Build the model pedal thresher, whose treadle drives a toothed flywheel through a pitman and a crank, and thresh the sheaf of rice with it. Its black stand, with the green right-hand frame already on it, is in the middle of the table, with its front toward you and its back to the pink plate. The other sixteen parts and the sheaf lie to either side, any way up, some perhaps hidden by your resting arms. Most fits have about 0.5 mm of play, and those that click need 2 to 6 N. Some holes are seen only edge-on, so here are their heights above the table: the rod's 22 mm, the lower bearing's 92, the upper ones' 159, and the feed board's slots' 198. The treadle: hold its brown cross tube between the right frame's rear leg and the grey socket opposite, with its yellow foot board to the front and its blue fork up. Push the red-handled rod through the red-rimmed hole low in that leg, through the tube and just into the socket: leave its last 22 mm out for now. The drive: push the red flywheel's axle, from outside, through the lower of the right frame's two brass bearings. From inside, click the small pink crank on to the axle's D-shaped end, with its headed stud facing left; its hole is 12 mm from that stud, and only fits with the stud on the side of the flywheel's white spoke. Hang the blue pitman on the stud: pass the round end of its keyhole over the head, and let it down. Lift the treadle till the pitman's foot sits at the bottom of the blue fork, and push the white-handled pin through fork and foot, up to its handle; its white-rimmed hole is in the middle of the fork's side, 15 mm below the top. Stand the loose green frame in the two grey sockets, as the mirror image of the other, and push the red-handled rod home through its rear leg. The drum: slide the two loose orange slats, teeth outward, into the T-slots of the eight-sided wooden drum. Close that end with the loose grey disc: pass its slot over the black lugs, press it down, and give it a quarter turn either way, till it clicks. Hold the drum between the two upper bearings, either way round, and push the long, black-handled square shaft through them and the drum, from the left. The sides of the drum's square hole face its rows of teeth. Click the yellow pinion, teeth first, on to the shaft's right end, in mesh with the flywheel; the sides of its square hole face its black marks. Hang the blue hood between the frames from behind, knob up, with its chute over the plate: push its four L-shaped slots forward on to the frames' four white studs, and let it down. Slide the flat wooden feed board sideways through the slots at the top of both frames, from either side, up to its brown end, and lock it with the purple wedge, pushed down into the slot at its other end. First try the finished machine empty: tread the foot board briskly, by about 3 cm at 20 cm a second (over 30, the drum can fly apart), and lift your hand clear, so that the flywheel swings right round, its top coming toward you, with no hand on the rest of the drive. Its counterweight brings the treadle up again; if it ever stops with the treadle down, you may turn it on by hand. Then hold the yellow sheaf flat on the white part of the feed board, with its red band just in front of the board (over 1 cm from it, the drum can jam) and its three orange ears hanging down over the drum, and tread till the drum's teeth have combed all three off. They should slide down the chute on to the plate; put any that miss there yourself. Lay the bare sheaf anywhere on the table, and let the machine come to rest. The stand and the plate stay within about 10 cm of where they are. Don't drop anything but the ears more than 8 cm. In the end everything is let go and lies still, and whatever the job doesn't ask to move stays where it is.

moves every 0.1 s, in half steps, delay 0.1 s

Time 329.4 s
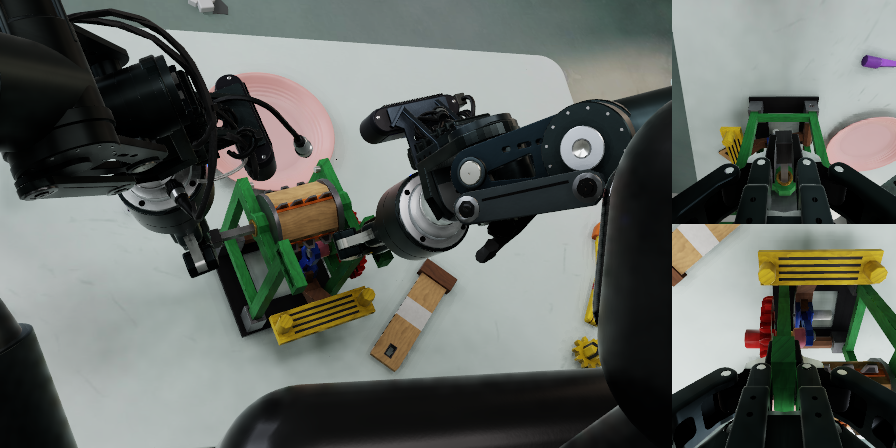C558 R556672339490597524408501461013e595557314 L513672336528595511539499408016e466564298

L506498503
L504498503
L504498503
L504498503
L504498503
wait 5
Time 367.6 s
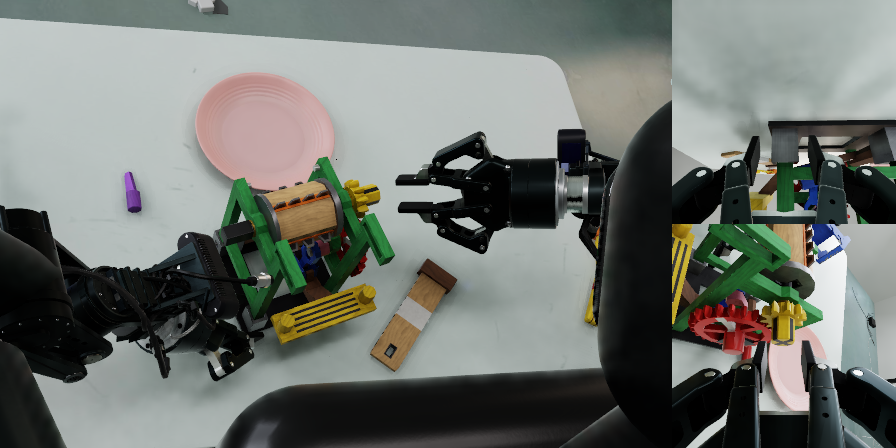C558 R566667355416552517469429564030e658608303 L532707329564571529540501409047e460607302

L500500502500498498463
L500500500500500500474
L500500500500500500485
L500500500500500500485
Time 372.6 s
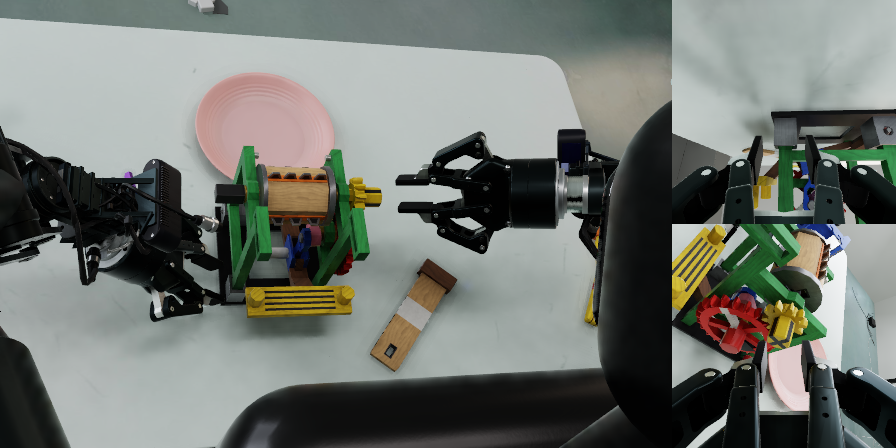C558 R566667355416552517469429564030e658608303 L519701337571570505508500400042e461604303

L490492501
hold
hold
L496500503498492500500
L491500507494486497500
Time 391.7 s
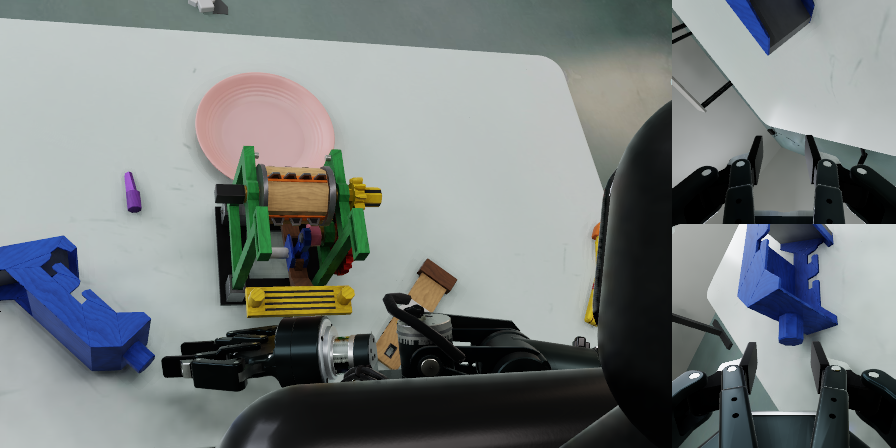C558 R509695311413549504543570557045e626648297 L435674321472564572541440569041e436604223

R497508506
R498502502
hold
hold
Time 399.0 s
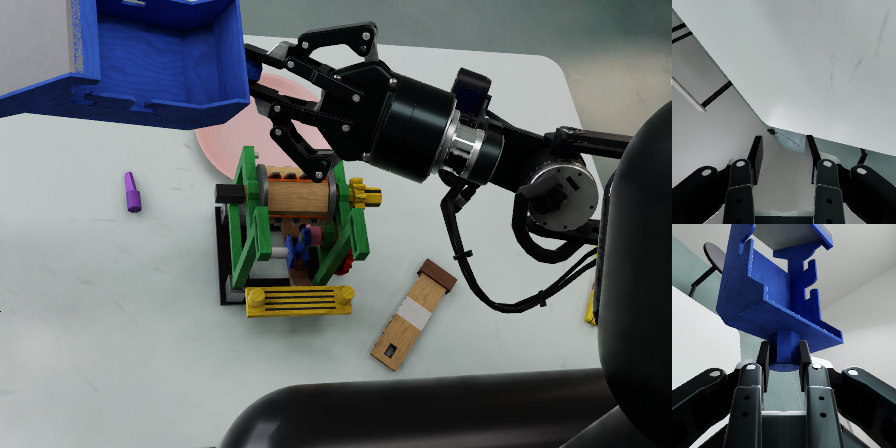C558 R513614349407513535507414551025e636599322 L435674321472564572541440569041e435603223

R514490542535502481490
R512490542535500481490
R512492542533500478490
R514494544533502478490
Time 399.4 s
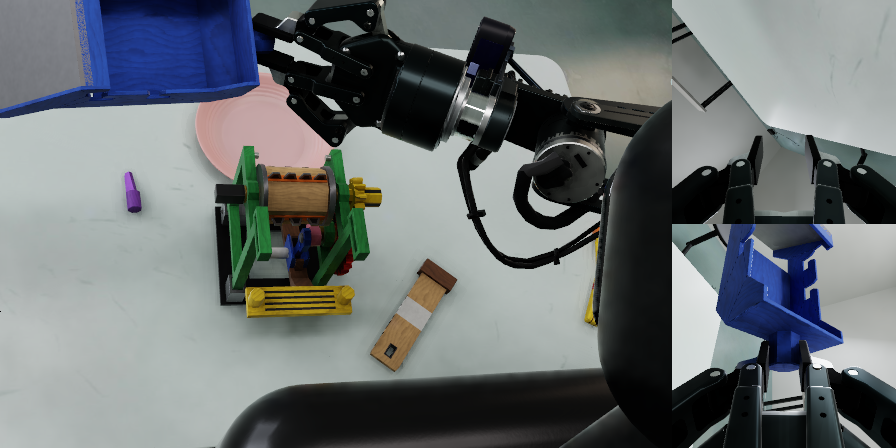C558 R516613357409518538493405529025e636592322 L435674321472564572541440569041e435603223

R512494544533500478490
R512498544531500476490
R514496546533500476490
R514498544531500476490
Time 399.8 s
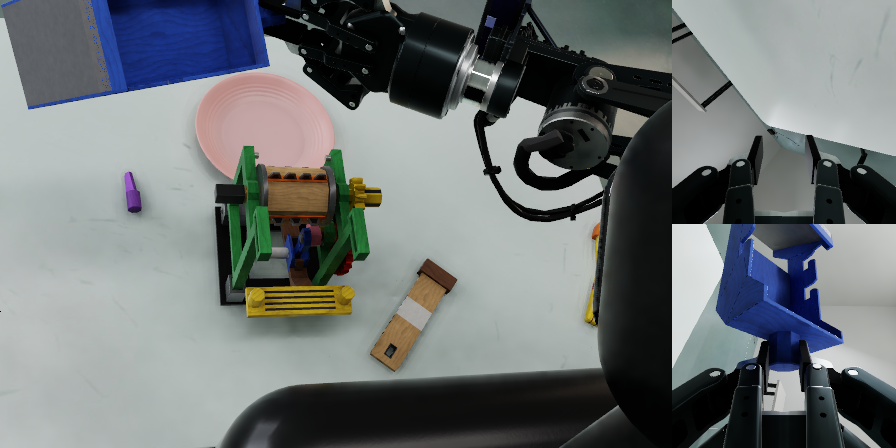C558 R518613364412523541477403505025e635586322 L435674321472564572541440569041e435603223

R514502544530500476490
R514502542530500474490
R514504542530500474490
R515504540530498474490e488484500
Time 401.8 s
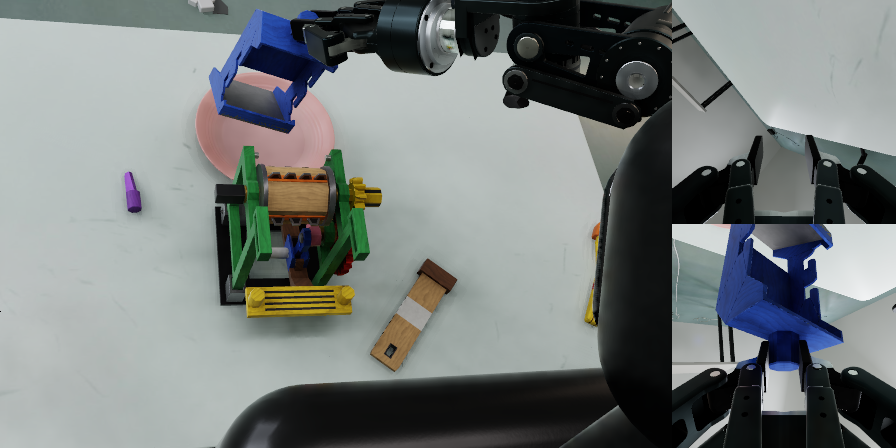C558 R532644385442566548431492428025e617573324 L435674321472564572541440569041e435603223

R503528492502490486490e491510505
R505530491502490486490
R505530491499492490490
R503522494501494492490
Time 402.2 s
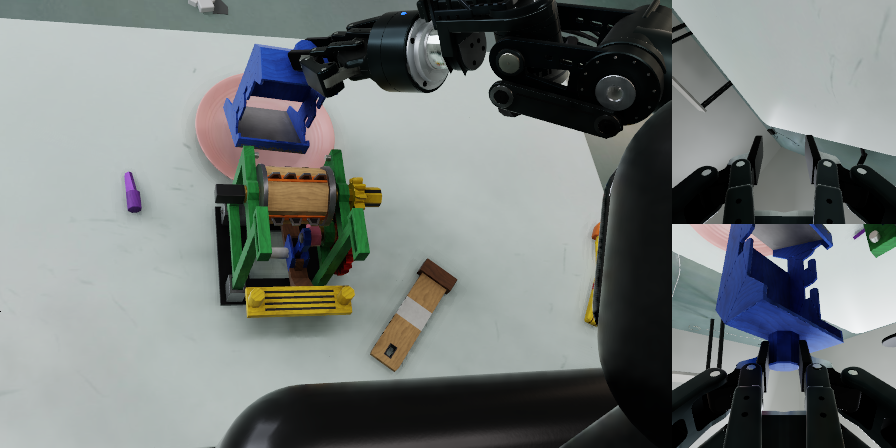C558 R533650382445571544437498422025e615574325 L435674321472564572541440569041e435603223

R503512492
R502504488
R504500488500500500490
R503496492
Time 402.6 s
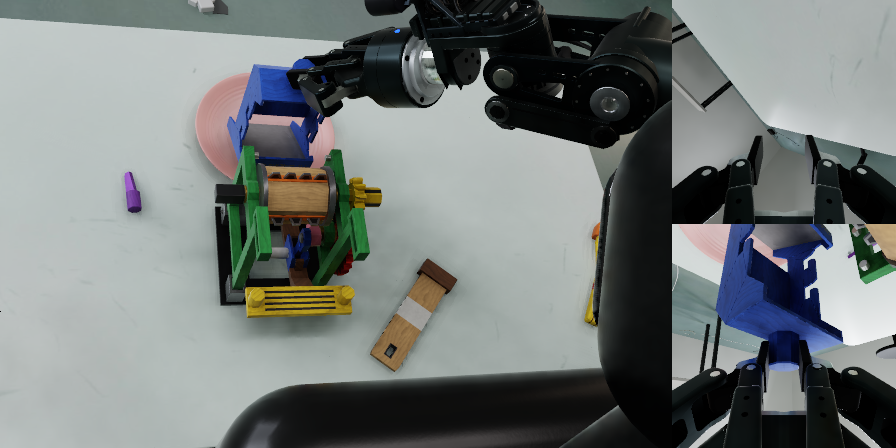C558 R534653379446573542438500421025e615574325 L435674321472564572541440569041e435603223

R503498492
R501498492502500498490
R503496496
R500496500
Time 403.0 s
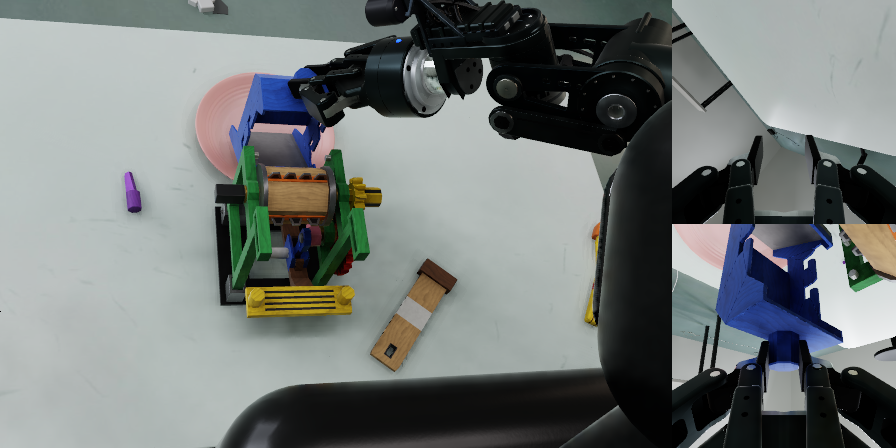C558 R534653377447573542439501421025e615574324 L435674321472564572541440569041e435603223

R501496504
R501496506
R501496506
R499496506
R499496504
R499496504
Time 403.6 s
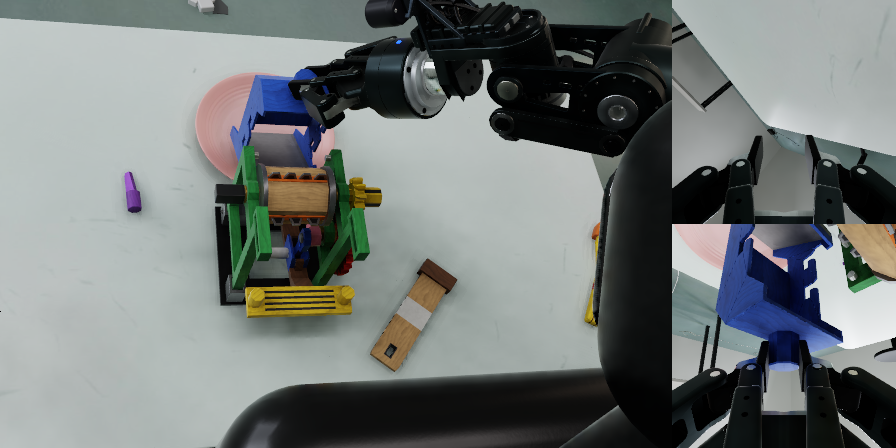C558 R534653377447573543438501421025e615573324 L435674321472564572541440569041e435603223

hold
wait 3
R500500498498500500490
R501500496
R501502494496500497490
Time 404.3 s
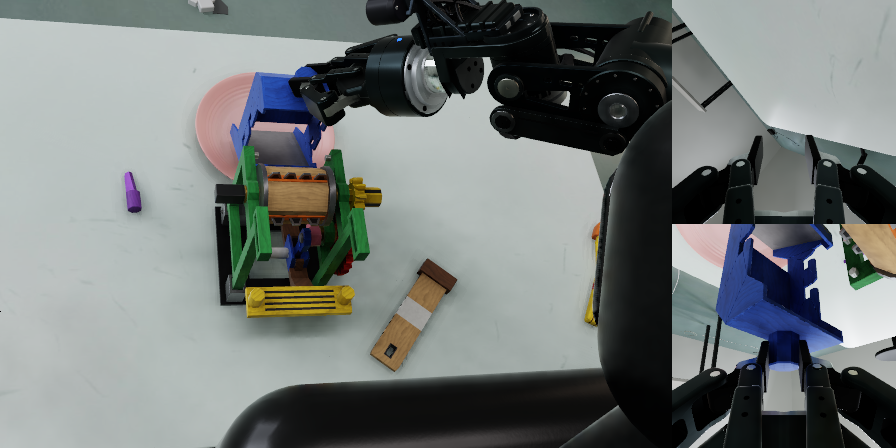C558 R534653377447573543438501421025e615573324 L435674321472564572541440569041e435603223

R501502492494500497490
R499500496
hold
hold
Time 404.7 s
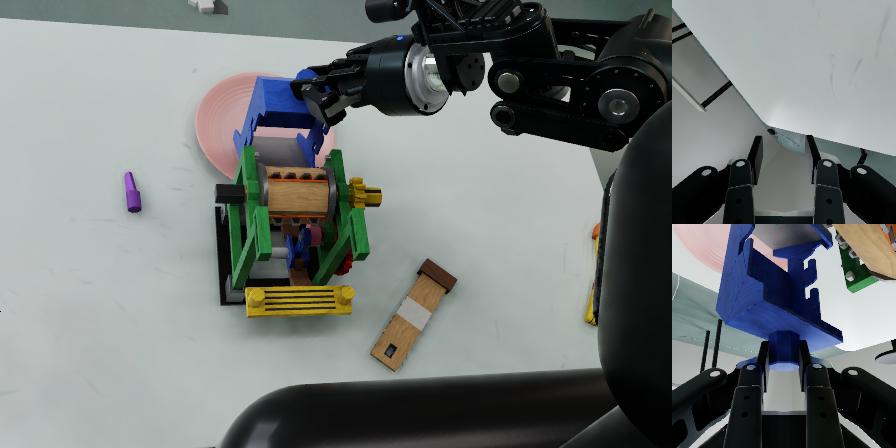C558 R535653377448575541438500422025e615573324 L435674321472564572541440569041e435603223

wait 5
R501500496
R501498494502502500490
R501498492
R501498494
R503500494
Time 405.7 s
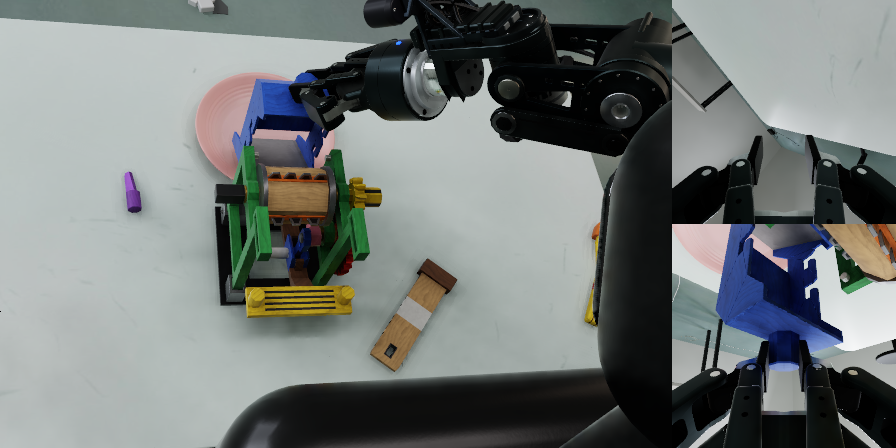C558 R534653375448575542438500422025e615572324 L435674321472564572541440569041e435603223

R503500494
R503500496
hold
hold
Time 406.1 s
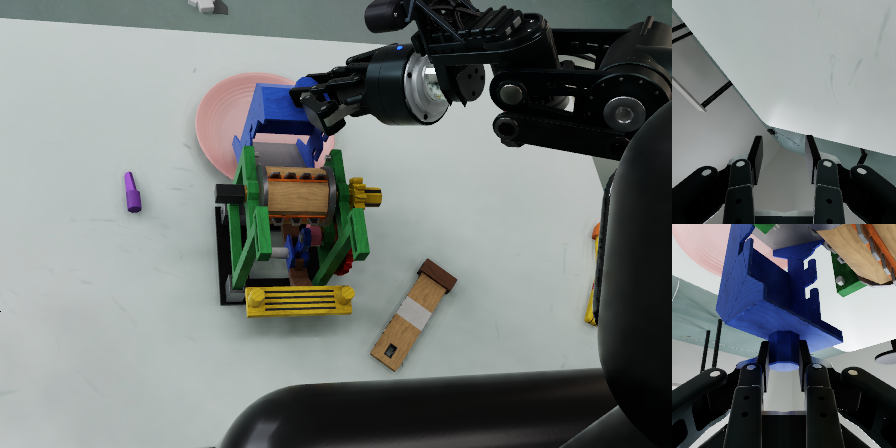C558 R534653374448574542438500422025e616572324 L435674321472564572541440569041e435603223

hold
R501500492
R502500482
R501498478
R500494482
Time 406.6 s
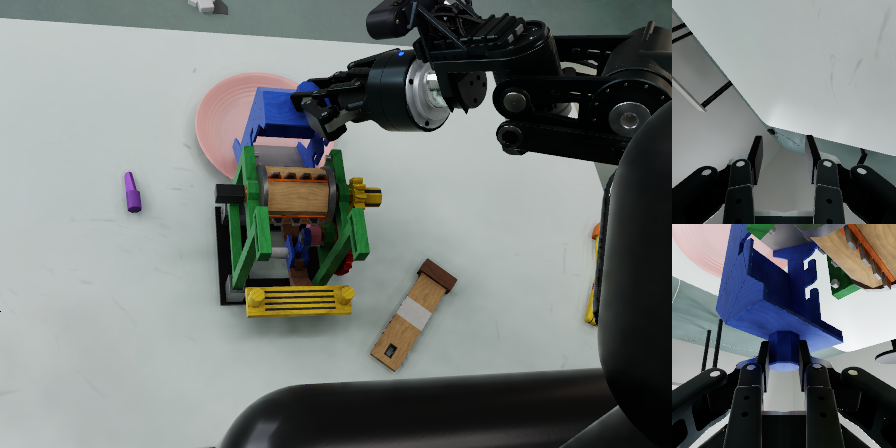C558 R535653372448574542437500422025e617571323 L435674321472564572541440569041e435603223

R500490486
R499488490
R501488490
R501490490
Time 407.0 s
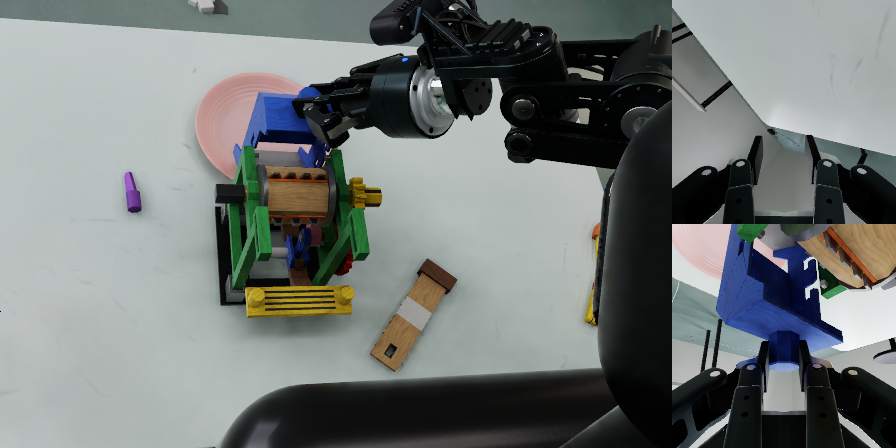C558 R535651369448574542437500422025e618570322 L435674321472564572541440569041e435603223

R501494490
R501498490
R501500494
hold
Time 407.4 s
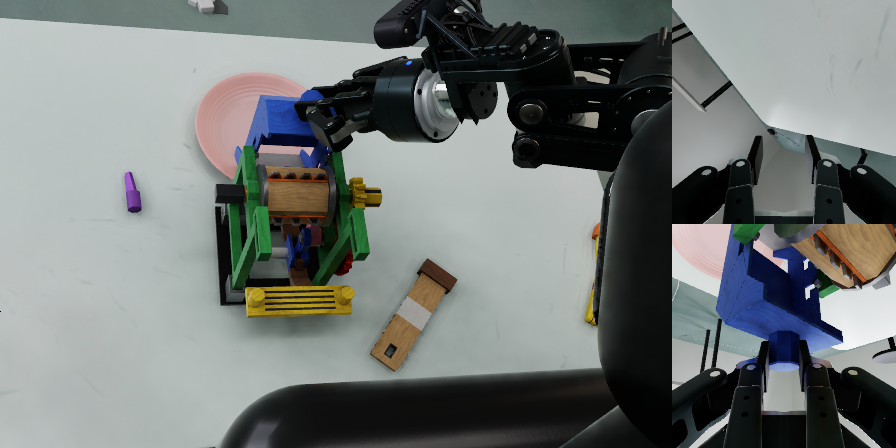C558 R535650368448574542437500422025e618569322 L435674321472564572541440569041e435603223

hold
hold
R501500494498500500490
R499500490
R500500488
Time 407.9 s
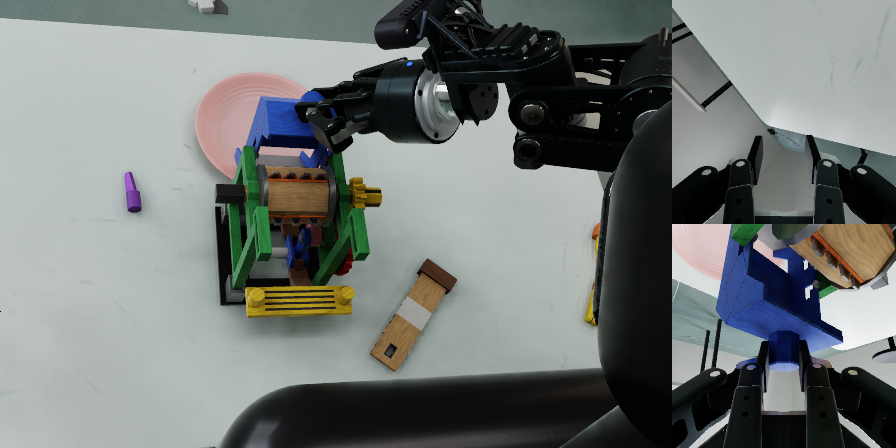C558 R535650367448575542437500422025e619569322 L435674321472564572541440569041e435603223

R502502486
R502502488
R501502490
R501502492
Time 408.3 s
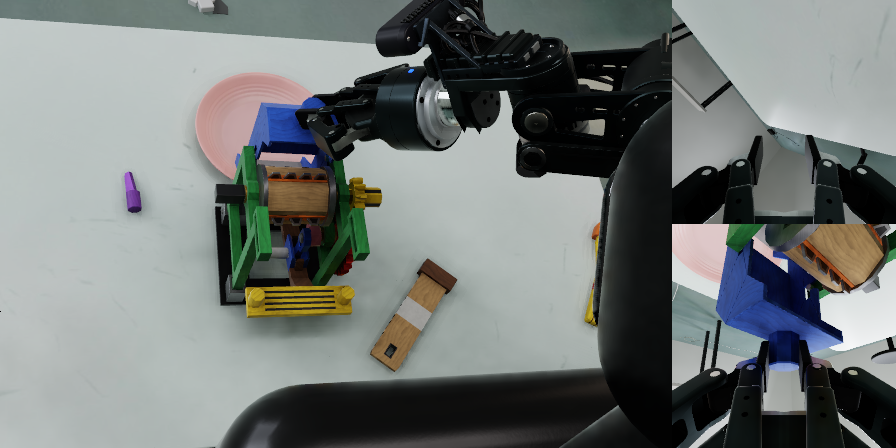C558 R536650365448575541437500422025e619568321 L435674321472564572541440569041e435603223

R501500494
R501500496
hold
hold
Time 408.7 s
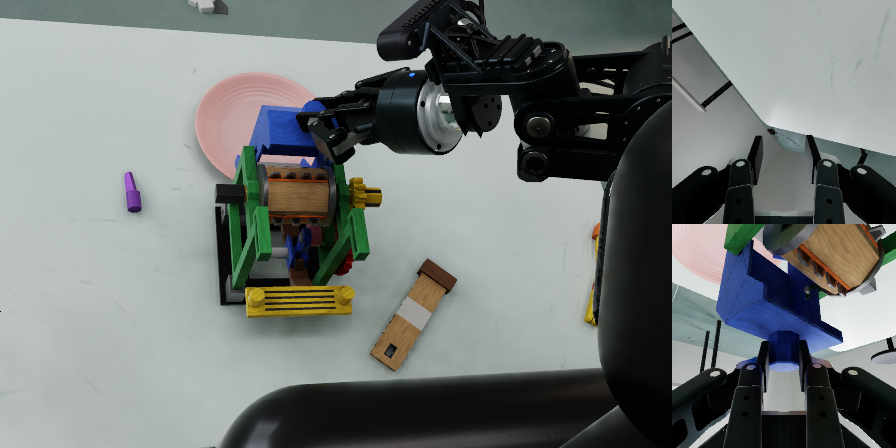C558 R536650364448575542437500422025e619568321 L435674321472564572541440569041e435603223

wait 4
R498506498498498500490
R498510498
R498514498
R498516498
R498512500
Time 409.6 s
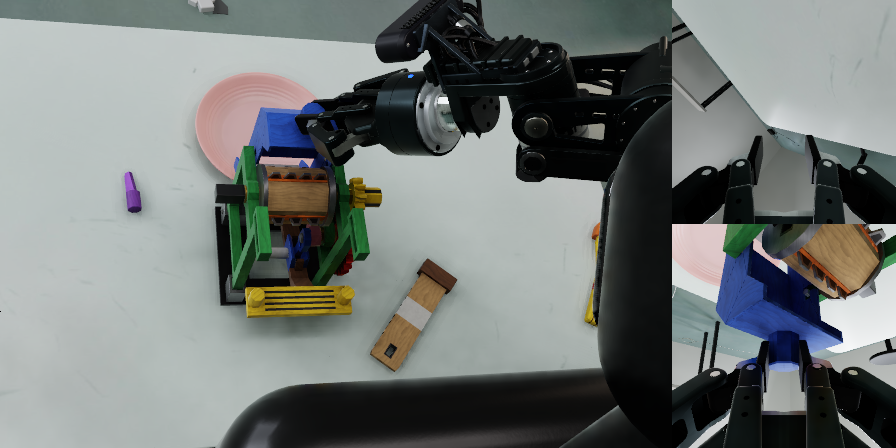C558 R536651364448575541438500422025e619569322 L435674321472564572541440569041e435603223

R498506500
hold
hold
hold
R500502498498500498518
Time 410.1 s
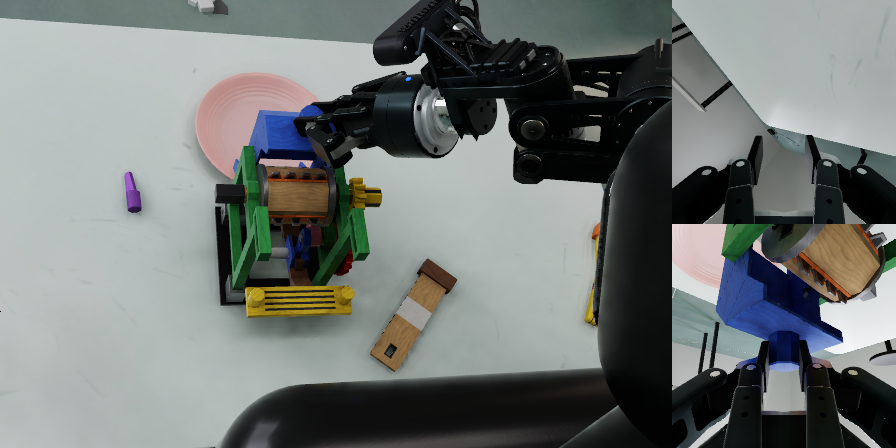C558 R536652364448575541438500422025e619569322 L435674321472564572541440569041e435603223

R500502498498500498518
R500500502500500500514
hold
hold
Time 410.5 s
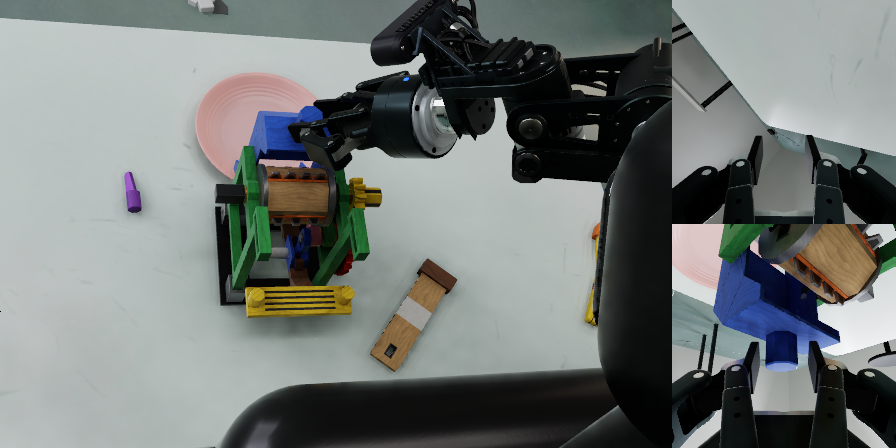C558 R535652364448575540438499421041e619569322 L435674321472564572541440569041e435603223

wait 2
R513484492
R522468483
R525458479
R525458479
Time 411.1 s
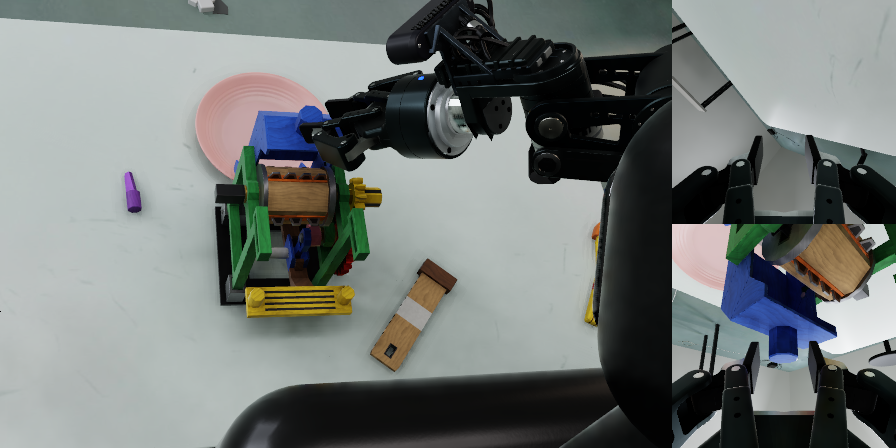C558 R539648361448576540438499422041e622567320 L435674321472564572541440569041e435603223

R516474488
R504490497
hold
hold
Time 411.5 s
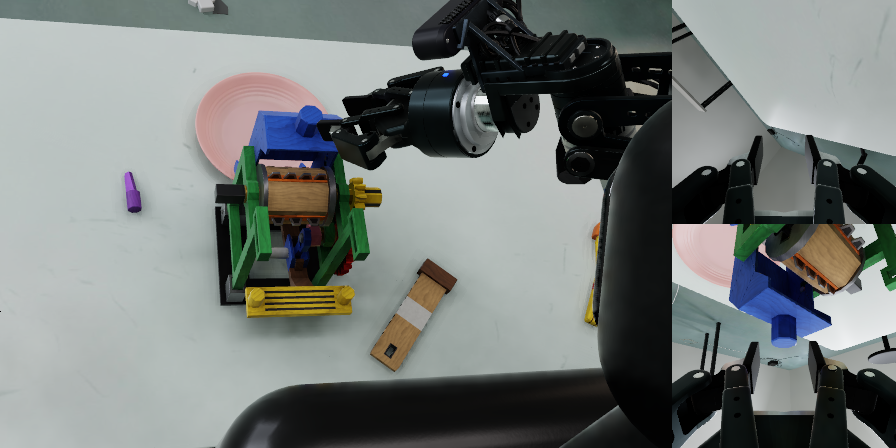C558 R541644360448575540438499422041e626564317 L435674321472564572541440569041e435604223

R518508500496506497531 L515504508498508500500
R536516503490512497531 L530508518496516499500
R554526505484520496520 L541514526490524501500
R564532507480524495500 L549518529488528500500
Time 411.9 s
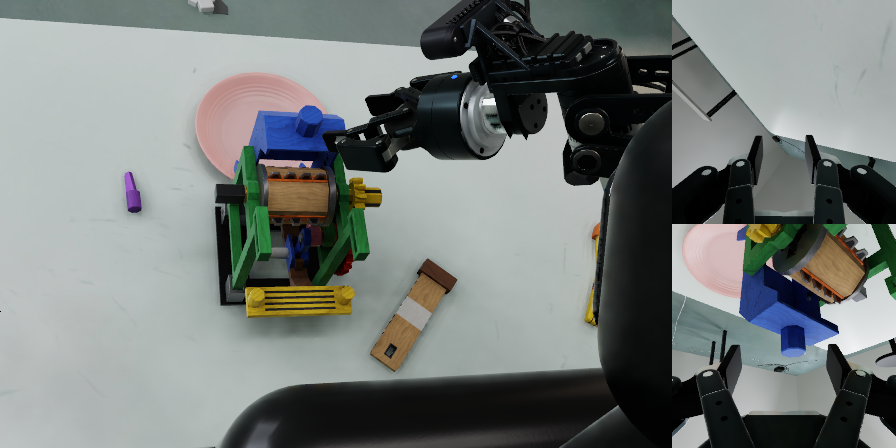C558 R547647360453579539432495427072e628564317 L441677323480567571547443567041e434604226

R544524504488516496500 L531508522494518501500
R542524504488518496500 L527508524490518501500e486492543
R555532499480524497500 L537518527482524500500e482496556
R542526502486518498500 L521506525490518503500
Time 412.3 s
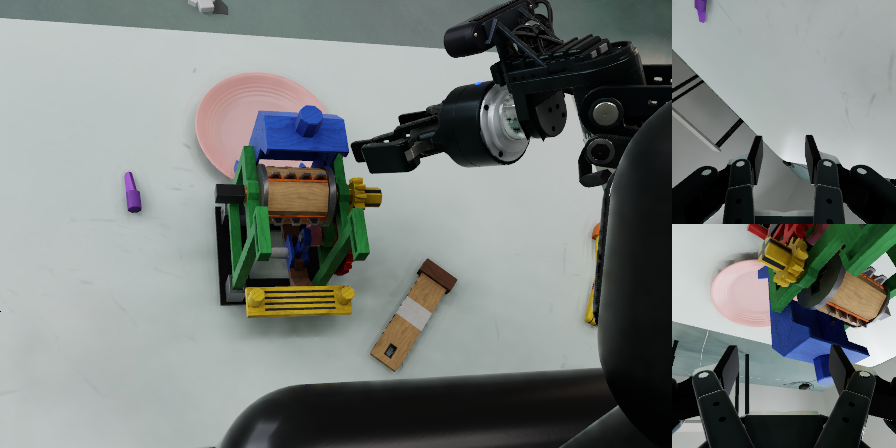C558 R557653360461585536422489439072e631565316 L449680327492574566558449564041e432606233

R538524503486520498500 L520508533486514498500
R546534500480526499500 L529526538473516492500
R550538501482528498500 L545520553478514487500e497530580
R542534500484526498500 L555516554484512486500e496498592
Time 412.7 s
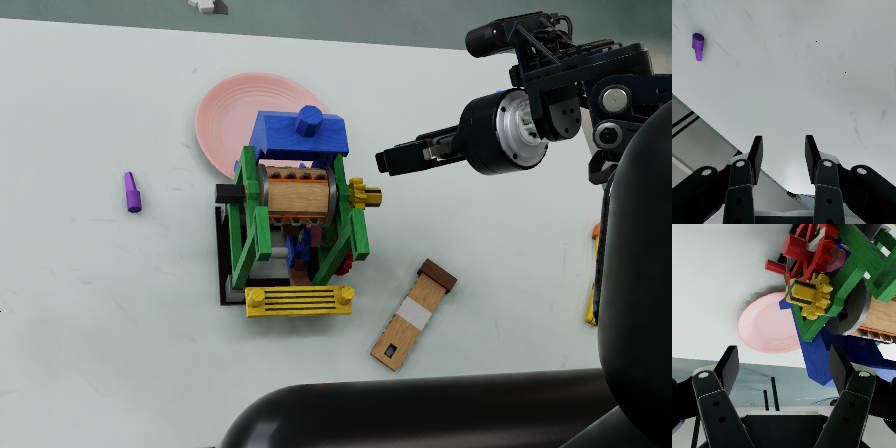C558 R566659361467589532412484454072e633567316 L455685333502584554561456565041e431609244

R530528500488522500500 L548514545485512490500
R530528502488520500500 L549510543489512494500
R530530500488522498500e492498503 L560516536489514494500
R530530500488522498500e485496504 L564518535487516494500
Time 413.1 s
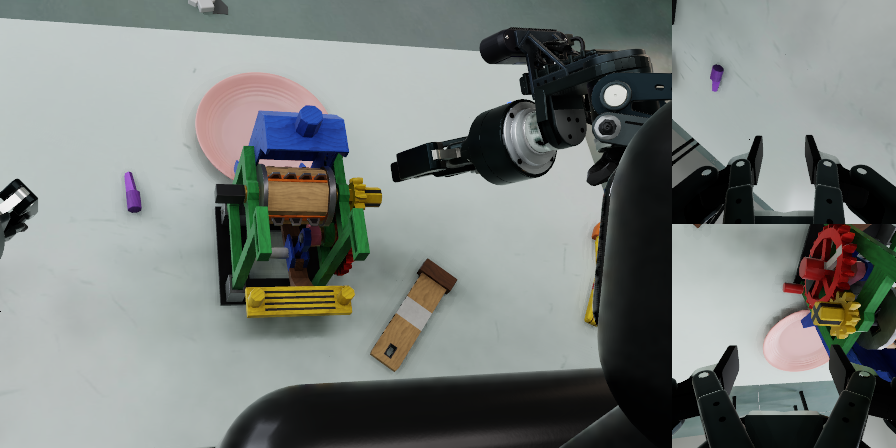C558 R572665360472592528406480471072e633569317 L466690340512589544564459565041e432608261

R526528502488522498500 L564518533486520498500e524482592
R526530503488524498500 L564518533488522502500
R526532500490522497500 L560514532489522505500
R529540498488526496500 L562520531488526511500
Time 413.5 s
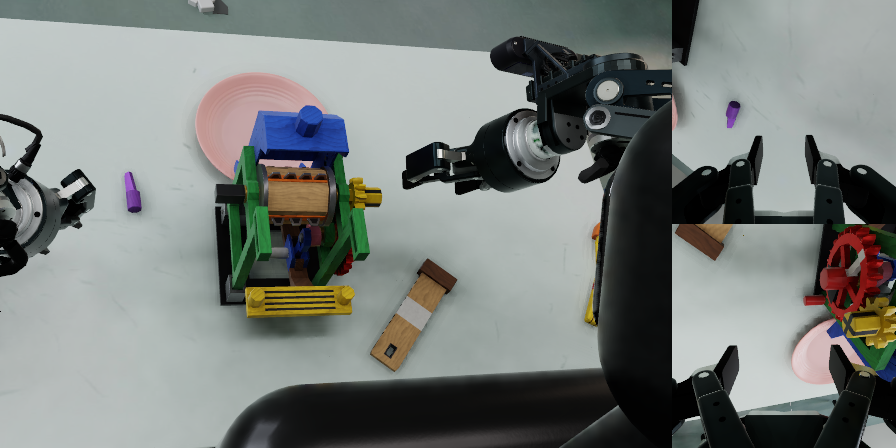C558 R577670360477594524403480488072e631570318 L479694345518593532573466559041e438606278

R533548496484532496500e476508515 L562524533490530517500
R522534499490520497500e472498510 L541512524495520509500
R522532501493518495500 L531508524496518512500
R527540498489528494500 L527516526495524522500e562478563
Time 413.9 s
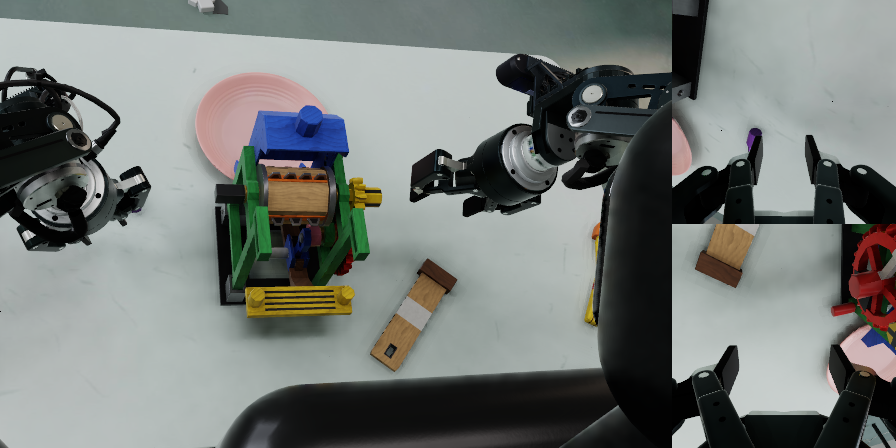C558 R582678360483597520402481507072e628572320 L487699349513596523584477549041e448603293

R536556491487534492500 L538512533498530526500
R534558488487534492500e469522518 L531506539502530527500
R533558482485532490500e463520517 L523504537503526523500
R530552486489526490500 L518500533504522519500
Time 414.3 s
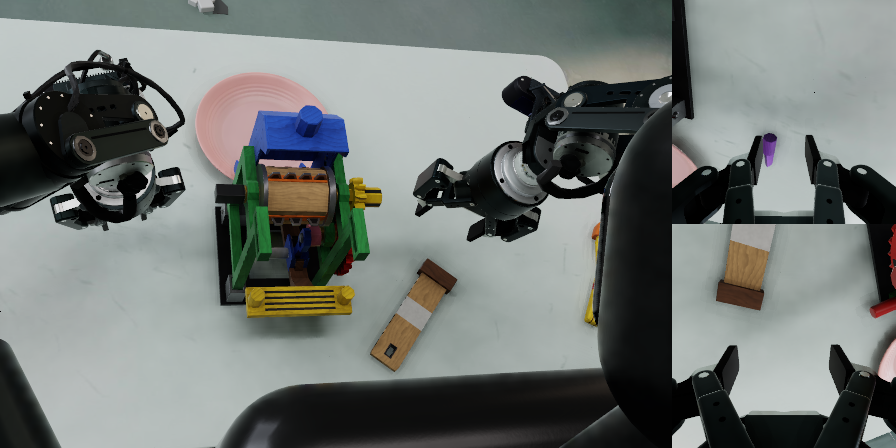C558 R589689357493599513406489533072e625576323 L493701356501598522595492531041e460600303

R520538489493518493500 L511498522502514514500e547480525
R518532486493516493500 L508498513501508510500e540478520
R514528488495514495500e471508508 L506496515503508508500
R512526487495512495500e469504508 L506498513503506504500
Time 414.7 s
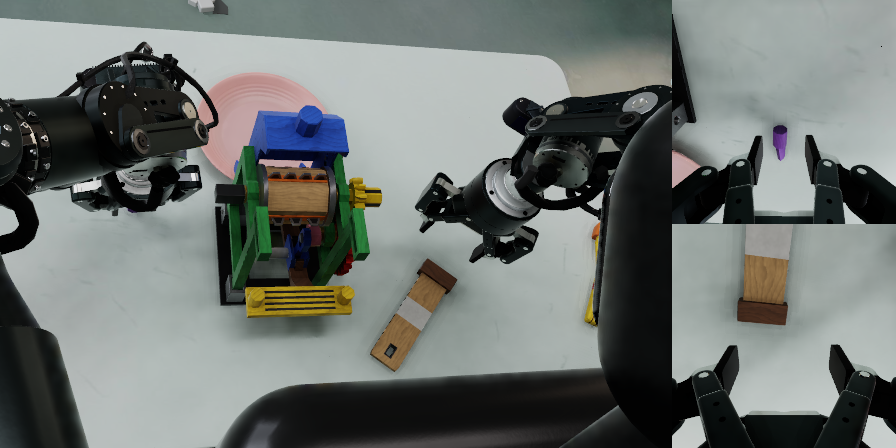C558 R593696354498600508411494546072e621580325 L494700359494597523597500524041e468597308

R511518493497508496500 L505500509501504504500
R506512497496506497500 L501500506e529478510
R509512495496506497500 Le529472510
R505512493498506498500e477500503 L497494508
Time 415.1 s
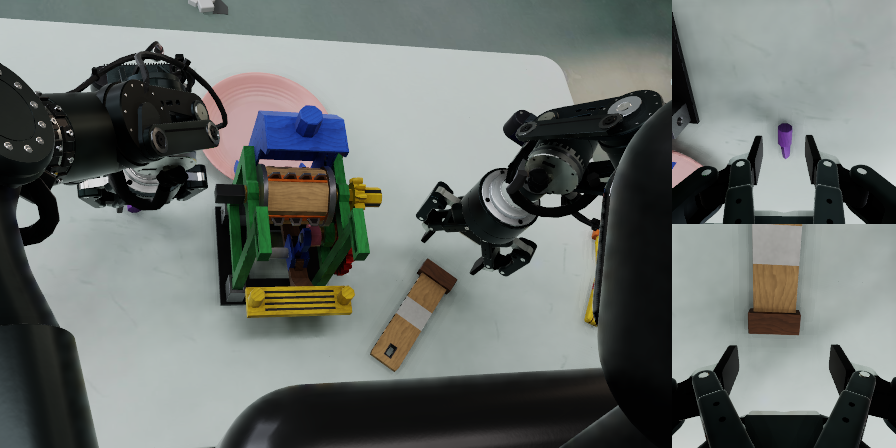C558 R595698353500600505414497551072e618581326 L495701360493597523597501522041e472596309

R505514491498506498500e473500504 L501498504
R507512495499504496500
R505510495498504498500 Le522480505
R504506497 Le522480505
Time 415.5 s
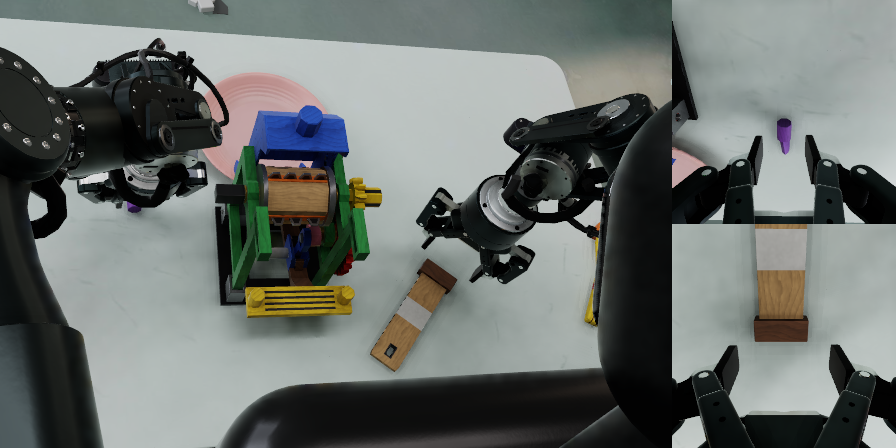C558 R596701352502600504416499554072e615581327 L495701360494597523597501523041e474594310

L497496504
hold
L498502498
hold
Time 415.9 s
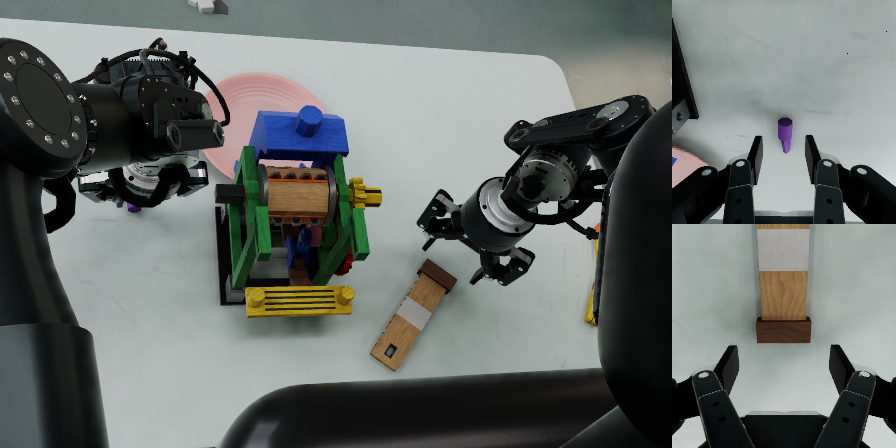C558 R596701351502600504416500554072e615582327 L495700361493597524598502522041e476592310

hold
hold
hold
hold
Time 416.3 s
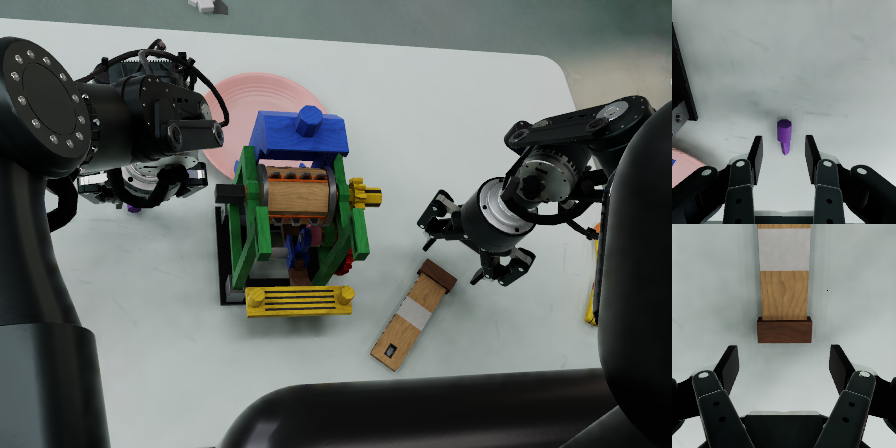C558 R596701351502600504416500554072e615582327 L495700361493597524598502522041e476593310

hold
R500516502 L497516504
R500530502 L497528508
R500524500 L498526500
R500520500 L500522500
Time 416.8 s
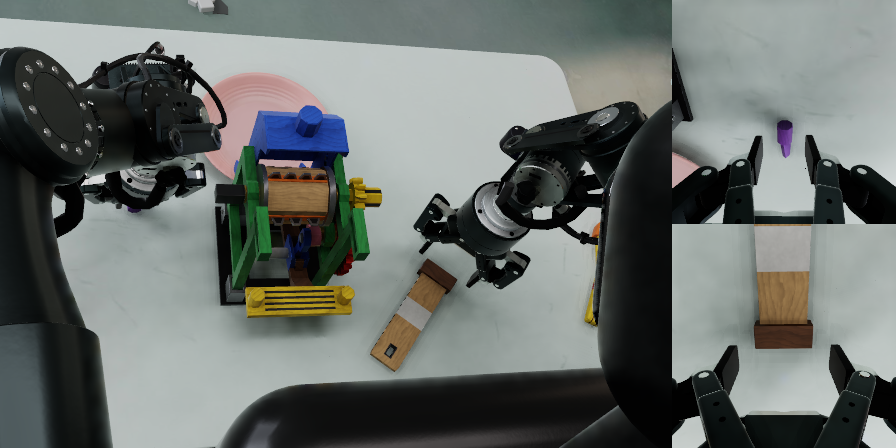C558 R596705351502600503416500555072e614585327 L495704362493597524598501522041e478595311

R501520504 L498522502e518512504
R502520500e481514504 L498522502e520510505
R500516500e479510503 L497516504
R500510500 L500512502
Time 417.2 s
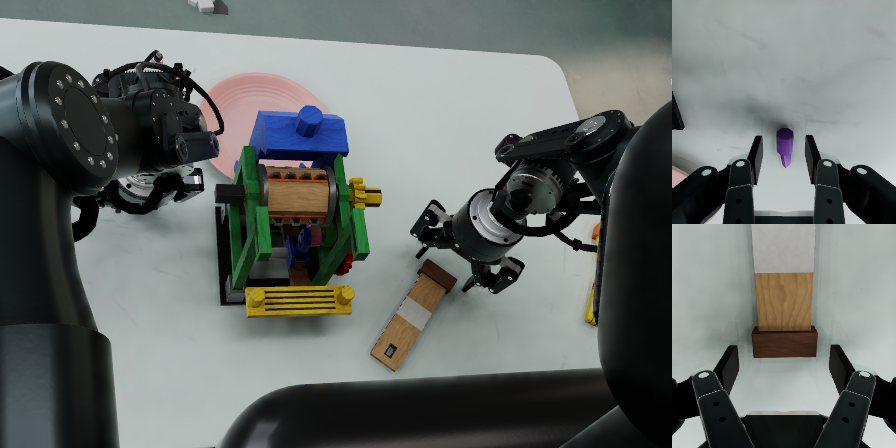C558 R596709352502600504416500555072e612588328 L495707363493597524598501522041e480597311

R498510502 L498514498
R500514500 L498516500
R498516500 L498516500
R500510500 L498512500
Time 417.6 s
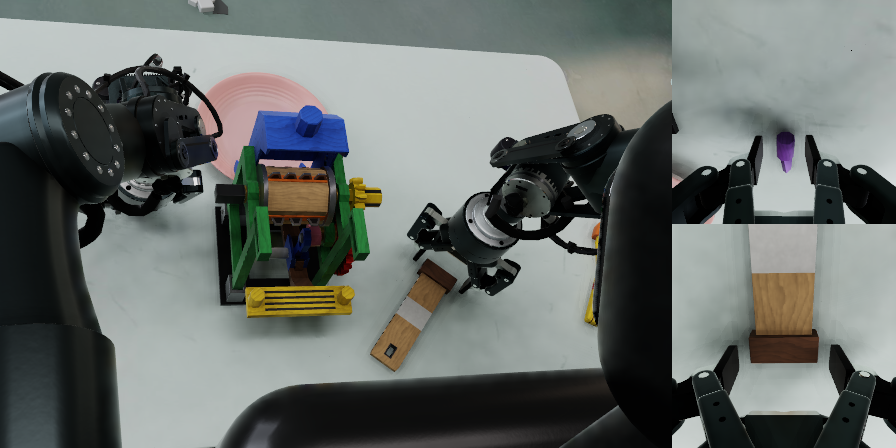C558 R596711352502600504416500555072e611590328 L494710363493597524598501522041e481599311

R498502500498500500461 L498506498500500500464
R498500500500500500461 L498502498500500500464
R498500500500500500474 L501502496498500500477
R498500500500500500484 L498502498498500500490
